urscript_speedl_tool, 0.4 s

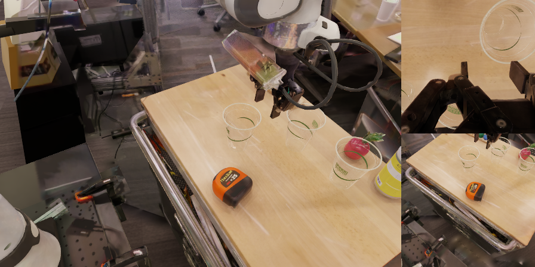R 150 434 477, -2 100 1, -47 -2 88, 54. Camera 595, 0 74 67, 100 0 0

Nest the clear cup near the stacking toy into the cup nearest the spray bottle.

speedl(in_tool([0.049, 0.064, 0.022, 0.01, -0.01, 0.00]), a=5)
rq_move(96)
